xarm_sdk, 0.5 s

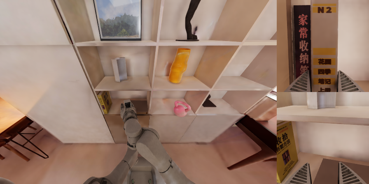R 510 128 263, 90 25 -36, 27 -96 0, 54. L 600 64 61, 100 0 -2, 2 -1 100, 51. Base. Camera 52 25 717, 81 1 -59, 0 -100 0
right.set_servo_cartesian([509.8, 127.6, 263.4, -179.4, -69.0, 14.9])
right.set_gripper_position(385)
left.set_servo_cartesian([600.3, 63.7, 61.1, 91.0, -0.3, 89.9])
left.set_gripper_position(364)
base.move(0.0, 0.0, 0.0)

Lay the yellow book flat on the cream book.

right.set_servo_cartesian([505.3, 108.9, 260.3, -179.6, -69.0, 13.8])
right.set_gripper_position(388)
left.set_servo_cartesian([596.1, 62.6, 64.2, 92.2, 0.4, 90.0])
left.set_gripper_position(477)
